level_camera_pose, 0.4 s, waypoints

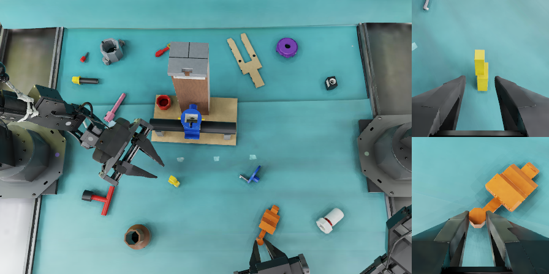R 110 753 -50, -15 65 75, 96 -7 25, 13. L -128 698 115, 75 49 -44, -50 -1 -87, 25. Camera 784, -2 96 26, 100 2 0
R527688238485565575596493525013 L468675279575549456450499413025

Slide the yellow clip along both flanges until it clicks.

R527688238485565575596493525000 L475679274574550455447501415026
